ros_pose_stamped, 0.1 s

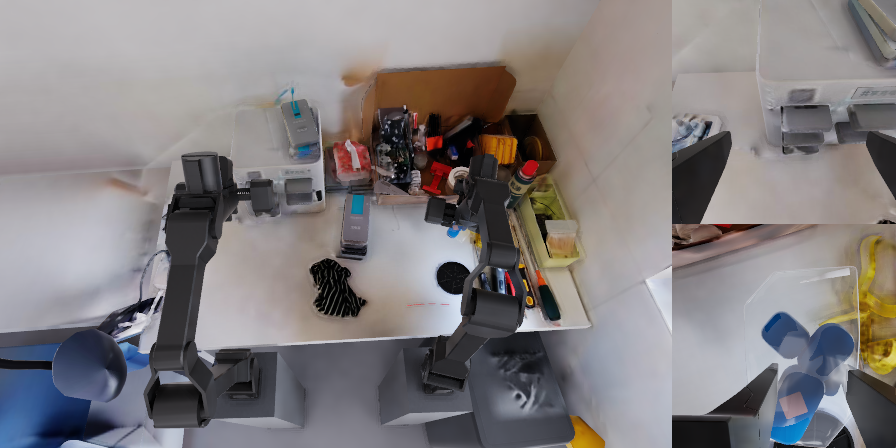R 352 -311 94, 27 -7 -96, -27 -96 0, 35. L 353 214 277, 77 -2 -64, -1 -100 2, 85. Camera -120 -2 940, 50 0 -87, -2 -100 -2
right_pose: {position: {x: 0.3517, y: -0.3105, z: 0.0940}, orientation: {x: 0.981, y: -0.134, z: 0.141, w: 0.018}}
right_gripper: {position: 0.0347}
left_pose: {position: {x: 0.3531, y: 0.2139, z: 0.2772}, orientation: {x: 0.905, y: 0.000, z: 0.425, w: 0.012}}
left_gripper: {position: 0.0850}

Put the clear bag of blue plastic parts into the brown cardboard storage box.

right_pose: {position: {x: 0.4153, y: -0.2842, z: 0.1096}, orientation: {x: 0.980, y: -0.080, z: 0.182, w: 0.014}}
right_gripper: {position: 0.0000}
left_pose: {position: {x: 0.3531, y: 0.2139, z: 0.2772}, orientation: {x: 0.905, y: -0.001, z: 0.425, w: 0.012}}
left_gripper: {position: 0.0856}
